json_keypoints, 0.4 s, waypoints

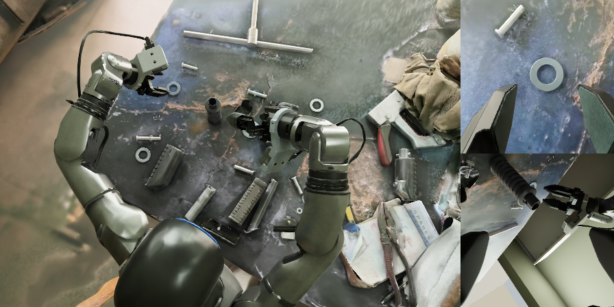R 316 55 182, 0 75 -66, -61 52 60, 82. L 331 297 48, 43 -35 -83, -62 -78 1, 49. Camera 97 -35 857, 20 12 -97, 51 -86 0
{"right": {"points": [315.5, -35.4, 261.1, 346.6, 28.1, 151.6, 284.5, 81.4, 212.2]}, "left": {"points": [279.0, 339.1, 148.1, 309.2, 269.4, 48.9, 352.2, 323.8, 48.1]}}

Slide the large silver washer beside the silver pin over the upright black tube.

{"right": {"points": [315.6, -35.4, 261.2, 346.5, 28.2, 151.7, 284.5, 81.4, 212.4]}, "left": {"points": [289.3, 327.6, 108.6, 319.5, 258.0, 9.4, 362.7, 312.5, 8.6]}}
